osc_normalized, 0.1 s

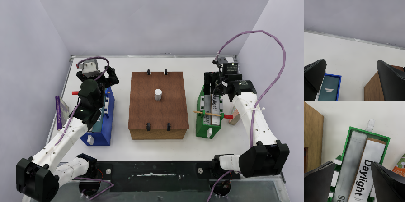R 340 -280 216, 68 7 -73, 9 -100 -1, 59. L 372 224 310, 100 5 1, 5 -98 21, 86. Camera -162 15 944, 51 -1 -86, -1 -100 0

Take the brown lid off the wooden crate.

[-0.030, 0.083, 0.022, 0.001, -0.011, 0.074, -0.40, 0.000, 0.000, 0.000, 0.000, 0.000, 0.000, -1.00]
